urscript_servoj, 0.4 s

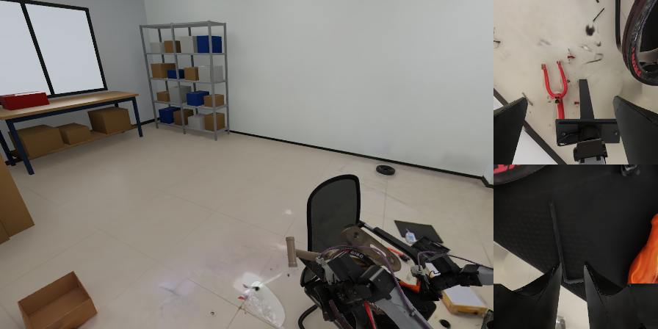R joints 10 69 32 -19 -21 -29, 252 -221 72, 44 44 -78, 71 -71 0, 23. L joints 12 85 110 -87 5 11, 271 357 335, 48 1 -88, 0 -100 -1, 87. Camera -65 853 1127, 81 -40 -43, -44 -90 0
servoj([0.1739, 1.2124, 0.5578, -0.3343, -0.3615, -0.5037]) # right
rq_move(187) # right
servoj([0.2027, 1.4768, 1.9175, -1.5224, 0.0859, 0.1846]) # left
rq_move(0) # left

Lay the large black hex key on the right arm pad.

servoj([0.2027, 1.2995, 0.4626, -0.1779, -0.4337, -0.5891]) # right
rq_move(191) # right
